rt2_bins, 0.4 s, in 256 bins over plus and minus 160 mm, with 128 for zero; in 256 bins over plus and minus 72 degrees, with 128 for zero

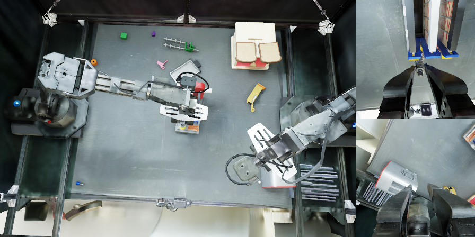R -173 -224 258, -5 7 -100, 82 57 0, 24. L -38 -1 110, 1 0 -100, -10 -100 0, 14. Camera -277 1 1035, 26 2 -97, 4 -100 -1

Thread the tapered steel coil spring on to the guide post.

0 128 128 128 128 128 128 156 128 126 137 127 128 128 150
